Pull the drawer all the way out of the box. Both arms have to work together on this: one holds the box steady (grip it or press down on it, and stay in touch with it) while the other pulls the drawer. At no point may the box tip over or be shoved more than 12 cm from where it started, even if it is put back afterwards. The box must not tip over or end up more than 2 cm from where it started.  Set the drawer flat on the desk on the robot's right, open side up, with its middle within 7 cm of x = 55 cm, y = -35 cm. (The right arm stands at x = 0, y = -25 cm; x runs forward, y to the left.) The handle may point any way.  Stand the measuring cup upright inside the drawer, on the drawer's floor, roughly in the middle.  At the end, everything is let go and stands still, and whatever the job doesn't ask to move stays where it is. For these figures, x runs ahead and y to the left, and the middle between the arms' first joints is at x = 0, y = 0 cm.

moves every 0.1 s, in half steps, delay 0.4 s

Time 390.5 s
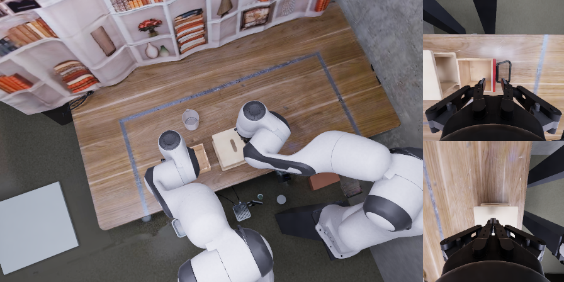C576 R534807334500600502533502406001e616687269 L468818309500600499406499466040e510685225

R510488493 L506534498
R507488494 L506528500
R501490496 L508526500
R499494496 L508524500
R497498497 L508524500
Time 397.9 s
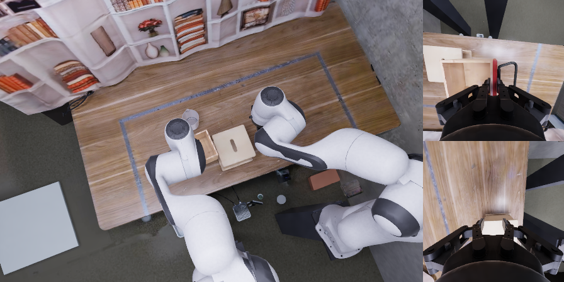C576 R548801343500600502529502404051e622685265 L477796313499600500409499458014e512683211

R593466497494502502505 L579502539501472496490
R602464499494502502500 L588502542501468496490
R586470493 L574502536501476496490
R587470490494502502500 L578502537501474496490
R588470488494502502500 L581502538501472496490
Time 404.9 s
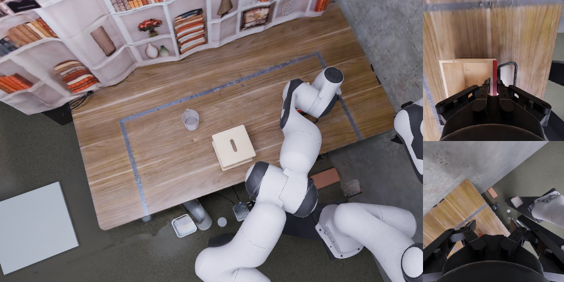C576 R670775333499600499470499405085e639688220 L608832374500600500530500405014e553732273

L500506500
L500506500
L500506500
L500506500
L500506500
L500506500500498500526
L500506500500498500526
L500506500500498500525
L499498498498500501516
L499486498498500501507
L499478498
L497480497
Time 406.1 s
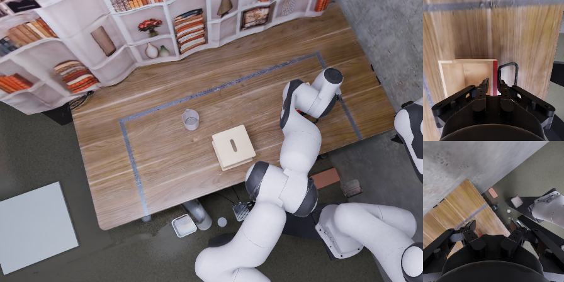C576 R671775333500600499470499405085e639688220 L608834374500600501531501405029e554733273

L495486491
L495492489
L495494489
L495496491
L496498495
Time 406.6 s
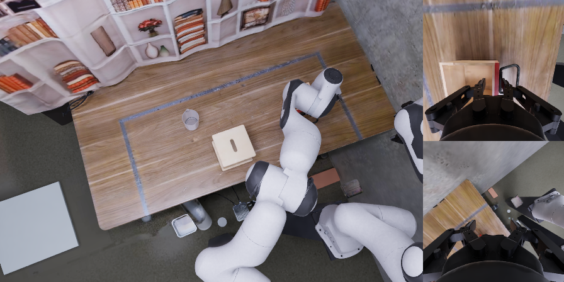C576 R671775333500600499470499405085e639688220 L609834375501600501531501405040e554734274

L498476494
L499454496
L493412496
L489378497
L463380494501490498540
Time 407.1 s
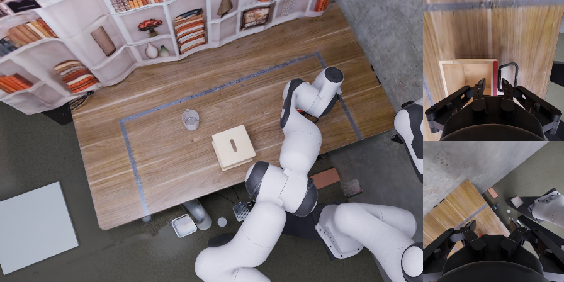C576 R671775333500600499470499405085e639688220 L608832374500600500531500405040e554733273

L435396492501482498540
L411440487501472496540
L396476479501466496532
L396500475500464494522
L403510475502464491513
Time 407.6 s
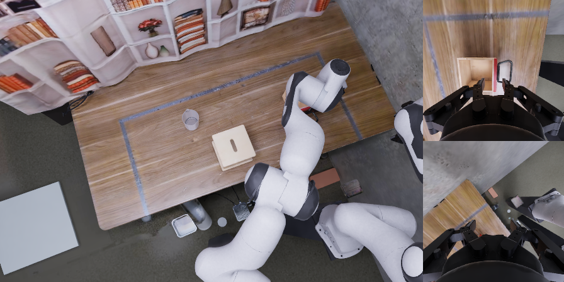C576 R671775333500600500470499405085e639688220 L607816375499600501533501406048e552726271

L407510476503464491500
L410506477505466490500
L432502481505474490500
L432502481505474490500
L430502482505470490500
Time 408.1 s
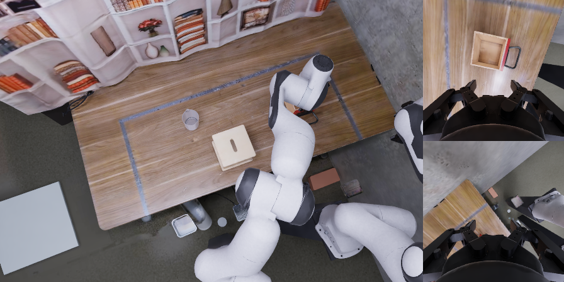C576 R671775333499600500470499405085e639688220 L587810374498600501551501414084e544715266

L420504482505468490500
L435504486506474492500
L431502485506472492500
L428502484508470491500
L420504482508468491500
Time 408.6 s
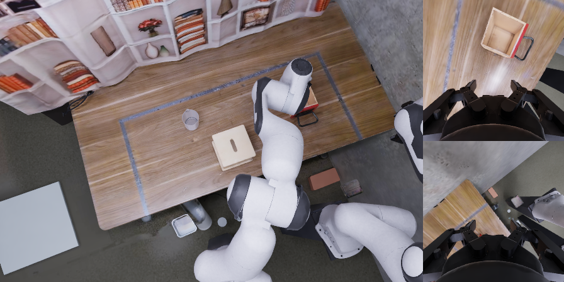C576 R671775333499600500470499405085e639688220 L572810371500600502566501425084e539708262

L435504486508474491500
L433504485508474491500
L430504483508470491500
L421504482508468491500
L435504486507474494500
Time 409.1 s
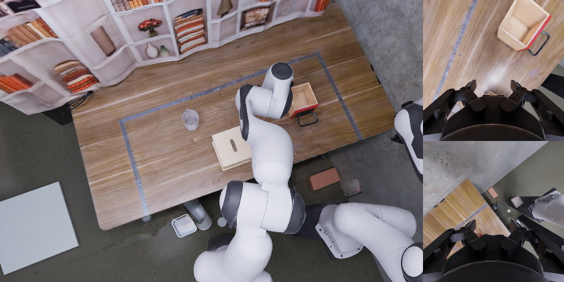C576 R671775333499600500470499405085e639688220 L557810369501600503578501437084e534703258

L431504485508472493500
L428504484509470495500
L421506482509468495500
L437506484509474495500
L433506485509472495500
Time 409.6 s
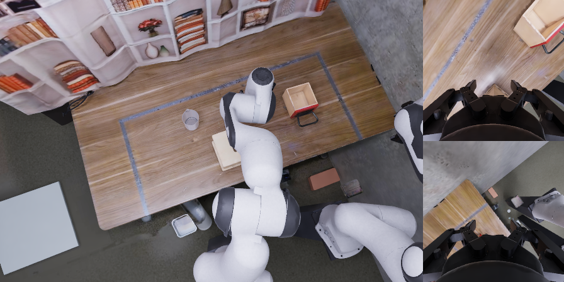C576 R671775333499600500470499405085e639688220 L542811366502600505587501451084e530699255

L430506483511470495500
L420508482511468495500
L435506484509474495500
L430506483509472495500
L428506482510470497500
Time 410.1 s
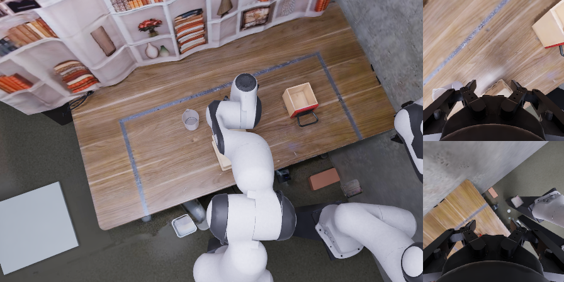C576 R671775333499600500470499405085e639688220 L528812363501600507594502467084e526697252

L421508480511468497500
L437506484510474497500
L432506483510474497500
L428506482510470497500
L419508481511468497500
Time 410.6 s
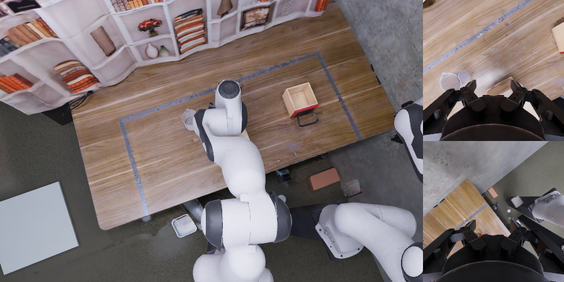C576 R671775333499600500470499405085e639688220 L514813359500600509599502484084e523695250

L435508484510474497500
L435508484510474497500
L440506487510474497500
L442506488510476497500
L447504491510478499500
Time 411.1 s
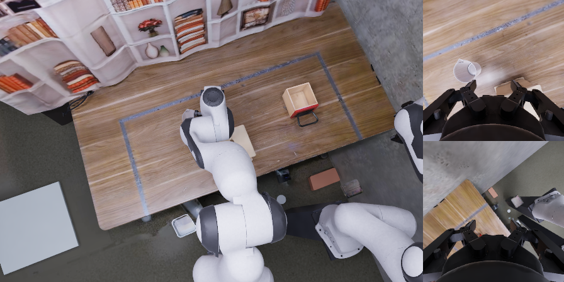C576 R671775333499600500470499405085e639688220 L499815355498599511600502502084e520694248

L456504492510482499500
L465502496508484500500
L472502498508486500500
L477502499508488500500
L477502501508490500500
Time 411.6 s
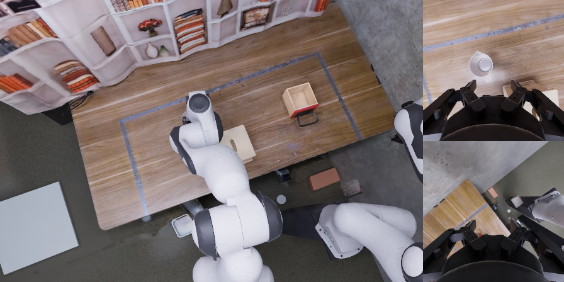C576 R671775333499600500470499405085e639688220 L488816351497599513599501516084e517693247

L477502501508490498500
L477502501508492498500
L477502501508492500500
L484502503508494500500
L489500505508496500500
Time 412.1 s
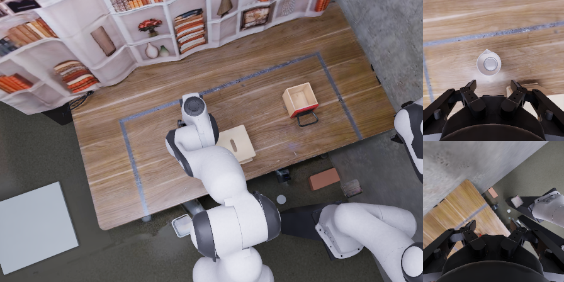C576 R671775333499600500470499405085e639688220 L483817350496599513597501522084e516693247

L495500506506496500500
L496500507506498500500
L496500507506498500500
L495500506506498500500
L497500505506498500500
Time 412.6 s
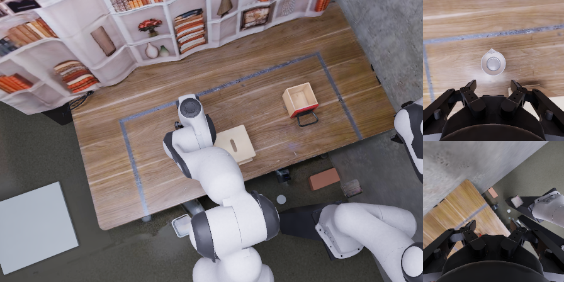C576 R671775333499600500470499405085e639688220 L480817349496599514597501525084e516693247

hold
hold
hold
hold
hold
hold
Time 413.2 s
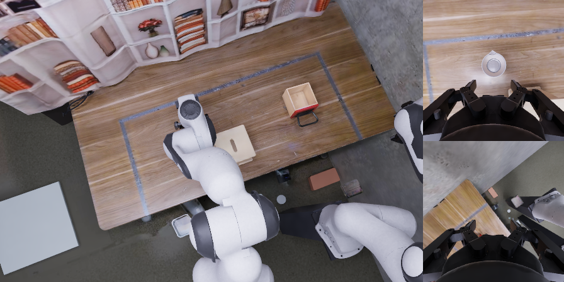C576 R671775333499600500470499405085e639688220 L480817350495599516596500527084e516693247

hold
hold
hold
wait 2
L498520501
L499538502
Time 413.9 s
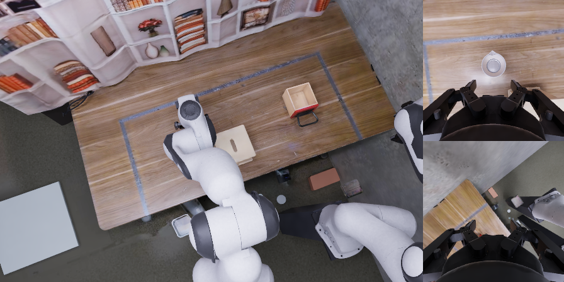C576 R671775333499600500470499405085e639688220 L480817350495598517596500527084e516693247

L496564507
L493582512
L492572515
L488560529
L486542544
L487524546
L484516551
L485512548
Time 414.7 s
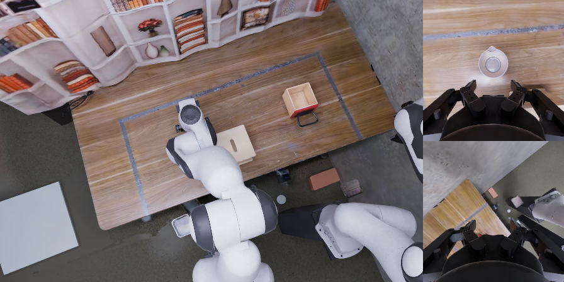C576 R671775333499600500470499405085e639688220 L480826349496598517596499527084e515696251

L485512546
L489512539
L490512534
L493512531
L493512531
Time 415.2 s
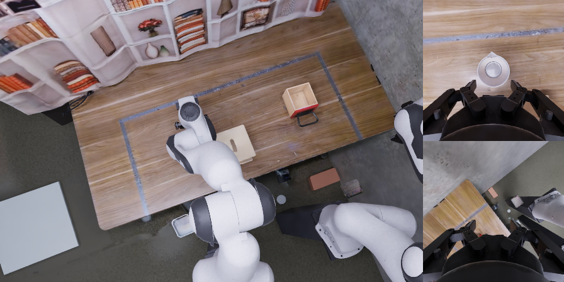C576 R670775333499600500470499405085e639688220 L479828354495598518596500527084e515699256

L493510531495502497500
L494510529495502497500
L494512523493502498500
L496512516494502500500
L498512513
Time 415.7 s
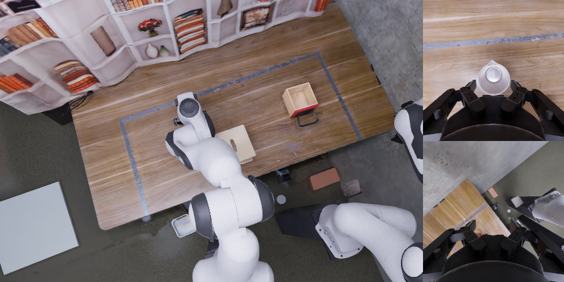C576 R670775333499600500470499405085e639688220 L478828358495598519596500527084e515701258

L497512511
L499510511
L497510511
L496508507
L497504503
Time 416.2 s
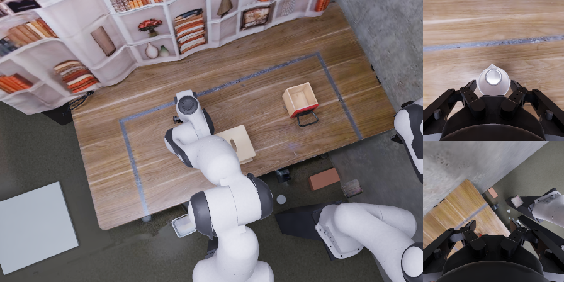C576 R670775333499600500470499405085e639688220 L477829360495598518596500527084e514702259

hold
L497498497
L497496497
L499496496
L501496498
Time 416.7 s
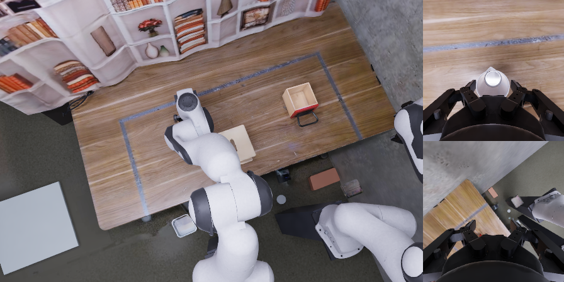C576 R670775333499600500470499405085e639688220 L477830362496599516597500526084e514704261

L503496497
L503496497
L503496497
L501498498
L501498498
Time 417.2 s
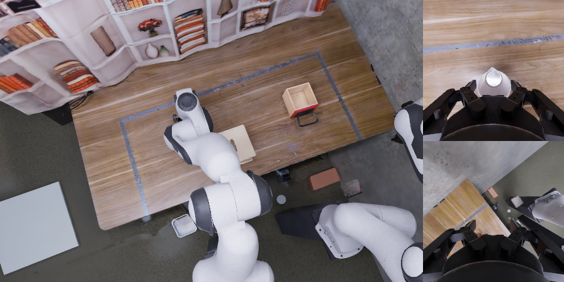C576 R671775333499600500470499405085e639688220 L476830362495599516597500526084e514704262

L501498496
L501498496
L501498496500498500460
L501498496500498500460
L501498498500498500460
L501500498500498500460
L503502497500498500460
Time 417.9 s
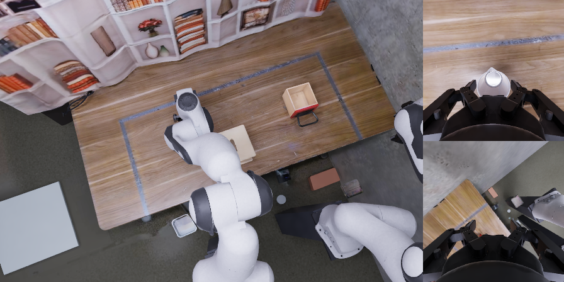C576 R671775333499600500470499405085e639688220 L477830362495599516597500526082e515704262

L501502498500498500460
L502500499500498500460
hold
hold
hold
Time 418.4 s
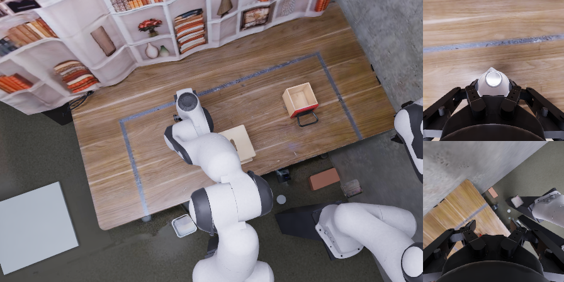C576 R671775333499600500470499405085e639688220 L477830361495599516597500526068e515704261

hold
L498490501
L498478501
L498454501
L500430500
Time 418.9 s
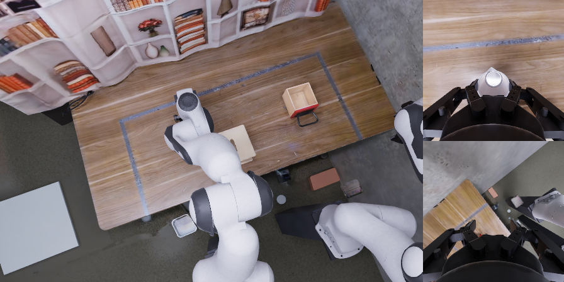C576 R671775333499600500470499405085e639688220 L477830361495599516596500527068e515704261

L502402499
L502384499
L502384499
L500392500
L500418500
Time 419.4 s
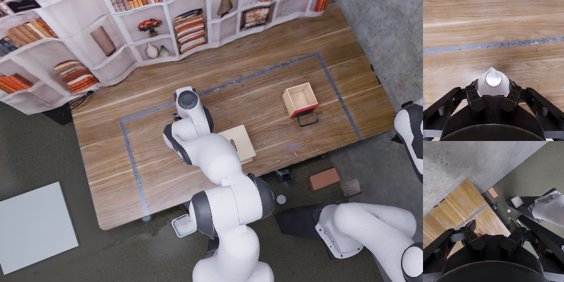C576 R671775333499600500470499405085e639688220 L477824362495599516596501527068e515701258

L499440502
L499468504
L500486508
L498496509
L499500511
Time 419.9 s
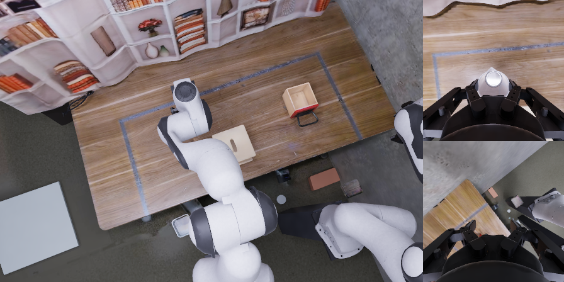C576 R671775333499600500470499405085e639688220 L477805361495598517596500527068e515695249

L499500511
L497500511
L497500511
L497500509
L496502507
L497504505
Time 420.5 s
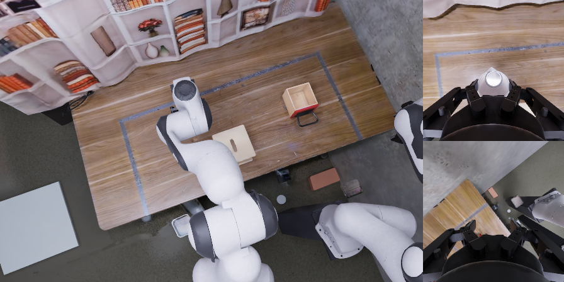C576 R670775333499600500470499405085e639688220 L477802360495599516596500527068e515693247

L497504505
hold
hold
hold
hold
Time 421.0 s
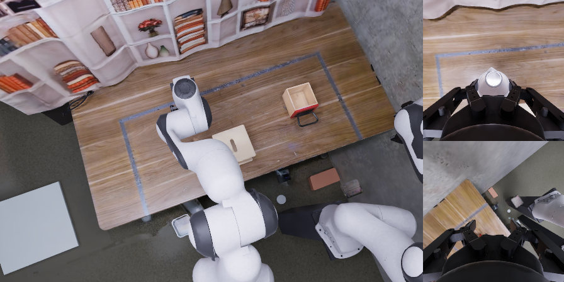C576 R670775333499600500470499405085e639688220 L477802361495599516596500527068e515694248

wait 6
L512498498502502499490
L523498501502504499490
L549498504502508499490
L571498508502512499490
L589498511502516499490
L599498510502518499490
L601498509502518499490
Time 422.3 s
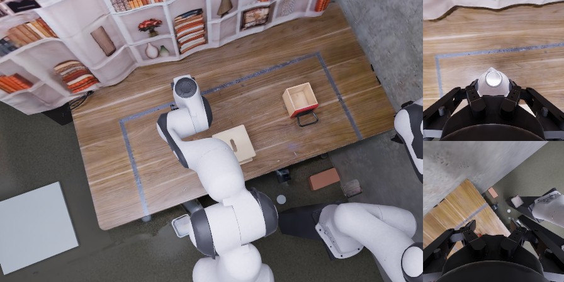C576 R670775333499600500470499405085e639688220 L478802362495599516597501526068e516694249

L572496503502512499490
L570496502502510499490
L572496503502512499490
L585496506502514499490
L573496505502512501490
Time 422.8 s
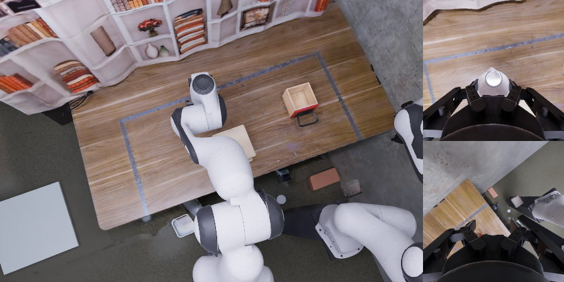C576 R670775333499600500470499405085e639688220 L494803365497599516599500516068e519694249

L577494506502512501490
L580494509502512501490
L588494513502514501490
L571494512502512499490
L573496513502512499490
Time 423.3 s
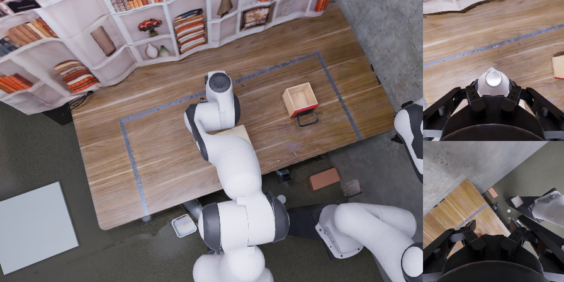C576 R670775333499600500470499405085e639688220 L508803367499599516600500508068e522694249

L575498515500512500490
L585500518501514502490
L572502516501512502490
L577504519501512502490
L577506521501514502490
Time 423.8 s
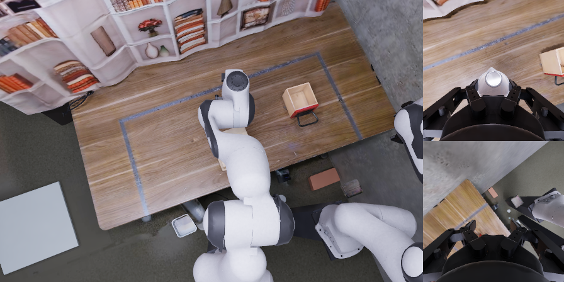C576 R670775333499600500470499405085e639688220 L523802368501599517600499499068e525695249

L586506522501514502490
L571506520500512500490
L575506521500512500490
L578506522500512500490
L587504524501514502490
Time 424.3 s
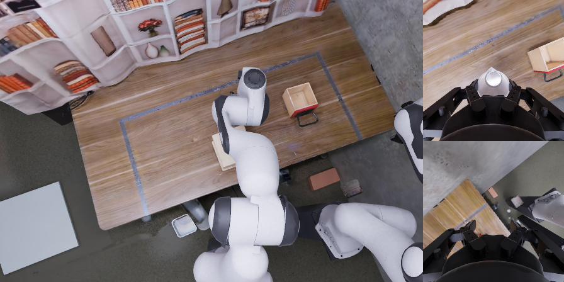C576 R670775333499600500470499405085e639688220 L537801370502598517600500490068e528696250

L571504522501512502490
L576504523501512502490
L580506524500514500490
L589506525500514500490
L573506522500512500490
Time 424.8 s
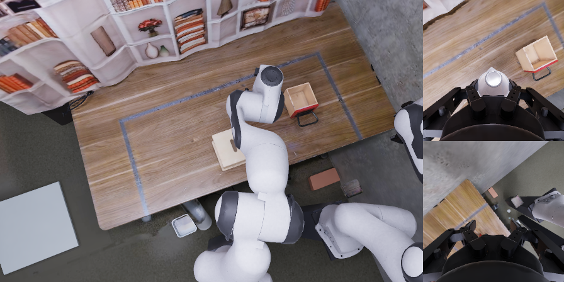C576 R670775333499600500470499405085e639688220 L552801373504598517598500482068e532698252

L576506525501512502490
L579506526501514502490
L590504527501516502490
L574504524500512500490
L578506524500512500490
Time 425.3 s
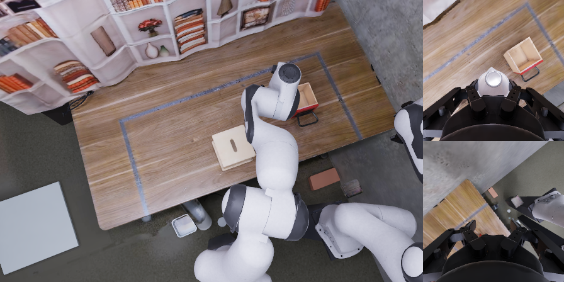C576 R670775333499600500470499405085e639688220 L567801375505598517596499473068e536701255

L579506526500512500490
L580504528500514500490
L573504526500512500490
L564506525502512499490
L551506524502510499490
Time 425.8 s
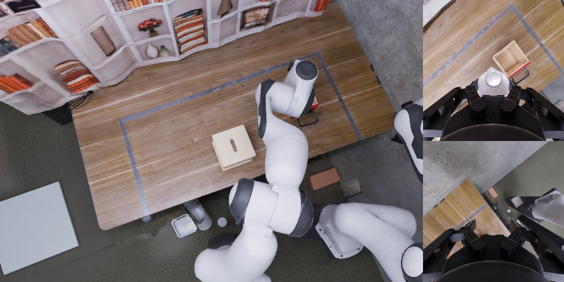C576 R670775333499600500470499405085e639688220 L581801377506599516594500465068e541705259

L542506521502508499490
L537504518500508500490
L532502517500508500490
L525502515500506500490
L523502514502506499490
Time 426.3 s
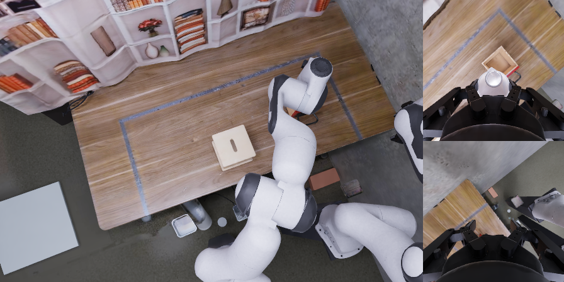C576 R670775333499600500470499405085e639688220 L593802379507599515591500459068e545710262

L523504514502506499490
L524504511502506499490
L522504512500506500490
L518502511
L512502511
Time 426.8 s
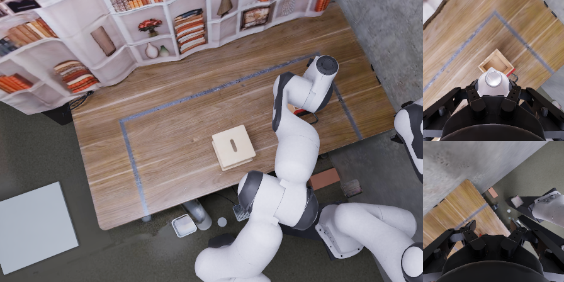C576 R670775333499600500470499405085e639688220 L598802380507599515590500457068e546713264

L507502510
L507504508
L504504507
L504504507
L504502507
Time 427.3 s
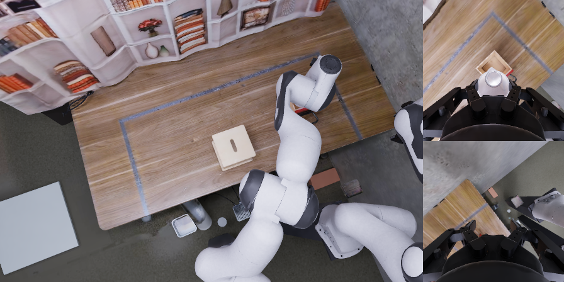C576 R670775333499600500470499405085e639688220 L600802381507599515590500456068e548715265

L504502505
L501500504
hold
hold
hold
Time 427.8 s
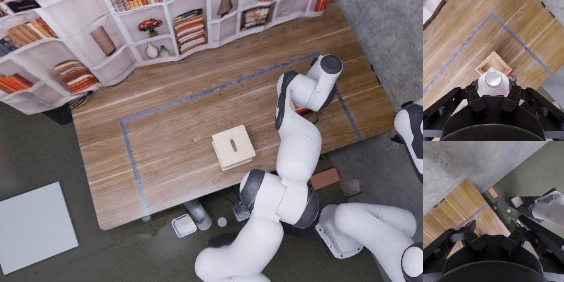C576 R670775333499600500470499405085e639688220 L601802381507599515590500456068e548715265

hold
hold
hold
hold
hold
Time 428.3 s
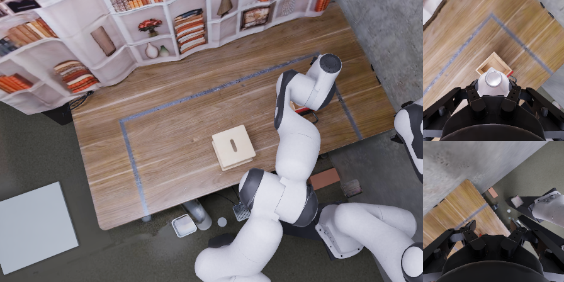C576 R670775333499600500470499405085e639688220 L601802382508599515589500455068e548717266

hold
L506502513
L512502528
L518512540
L523522549
L519538542
L514548531
L509558522
L507560515
L507568515
L507570515
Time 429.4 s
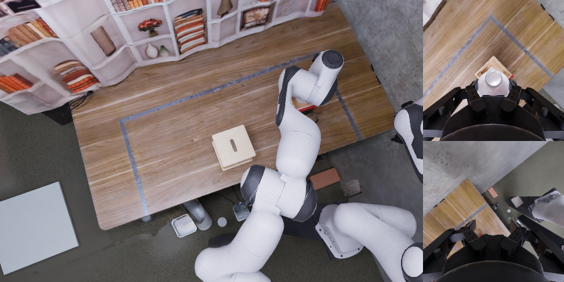C576 R670775333499600500470499405085e639688220 L603805387508599514589500455068e549722270

L507564515506500498490
L507558515505502496490
L506548513505502496490
L506540513507500496490
L508532512507500496490
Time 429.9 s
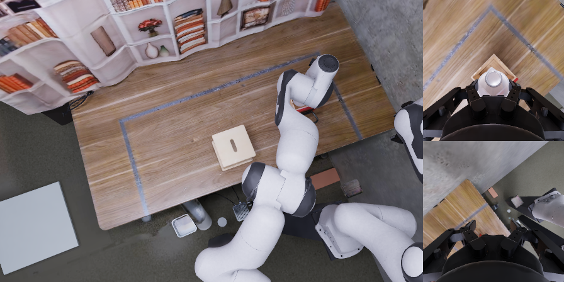C576 R670775333499600500470499405085e639688220 L603817387506599513589500455068e551729273

L507520510505500496490
L507518508
L507516508
L507518508505500496490
L507522510505500496490
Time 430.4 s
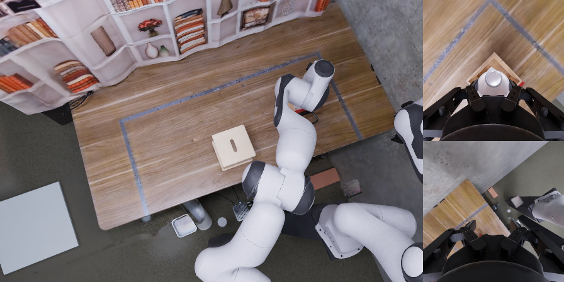C576 R670775333499600500470499405085e639688220 L603825388507599513589500454068e551732274

L507522510505500496490
L507518510505500496490
L507510510505500496490
L507504510505500496490
L507502510505500496490
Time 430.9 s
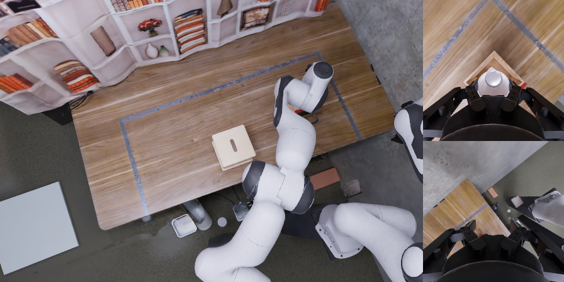C576 R670775333499600500470499405085e639688220 L603828388506599513589500454068e552734275

L507502510505500496490
L507502510505500496490
L506504507
L504504505
hold
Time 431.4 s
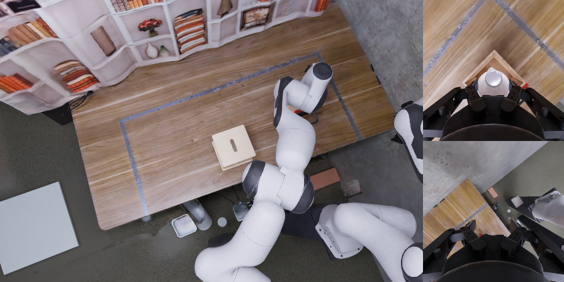C576 R670775333499600500470499405085e639688220 L603829388506599513589500454068e552735275

hold
hold
hold
L499502498500500500514
L499502498500500500513
